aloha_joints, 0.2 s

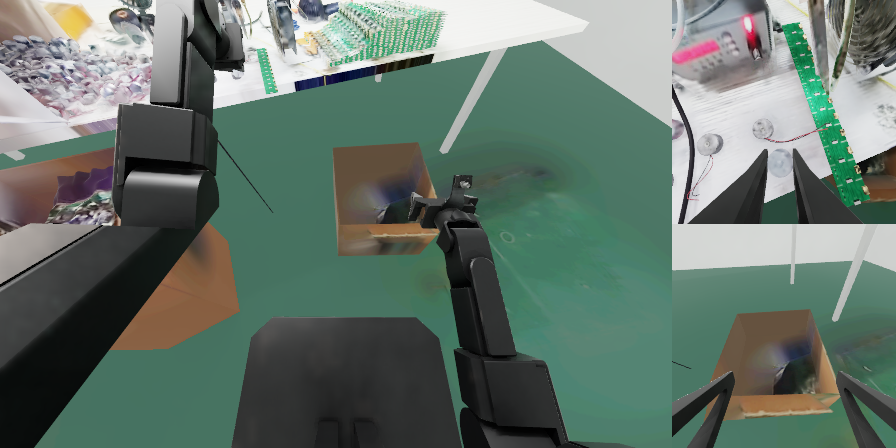R joints 5 4 -1 -105 -4 0 31, 554 -223 -148, 94 0 -35, 0 -100 -1, 99. L joints 57 -11 -8 61 13 3 -77, 805 271 39, 65 1 -76, 3 -100 1, 23. Torso joints 200. Base. Camera 219 25 289, 50 1 -87, 1 -100 0
[1.003, -0.200, -0.134, 1.058, 0.235, 0.047, -1.339, 0.23, 0.080, 0.068, -0.014, -1.835, -0.077, -0.005, 0.546, 0.99, 0.200, 0.000, 0.000, 0.000]

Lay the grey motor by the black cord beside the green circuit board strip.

[0.983, -0.194, -0.177, 1.061, 0.252, 0.077, -1.318, 0.00, 0.080, 0.068, -0.014, -1.835, -0.077, -0.005, 0.546, 0.99, 0.200, 0.000, 0.000, 0.000]
